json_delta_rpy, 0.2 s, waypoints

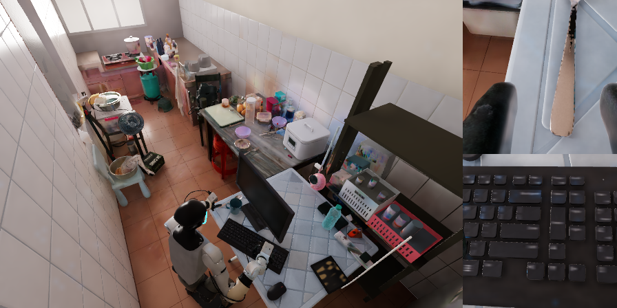R 242 -293 134, 76 18 -63, 16 -98 -10, 79. L 359 139 82, 82 -25 -51, -30 -95 -3, 38. Camera -290 -469 1364, 58 44 -68, 61 -79 0

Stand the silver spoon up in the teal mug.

{"right": {"position": {"x": 35.8, "y": 55.9, "z": 8.8}, "rotation": {"roll": 1.5, "pitch": -2.4, "yaw": 11.8}, "grip": 0.97}, "left": {"position": {"x": 8.3, "y": -5.0, "z": -1.8}, "rotation": {"roll": 1.7, "pitch": 7.0, "yaw": -5.2}}}
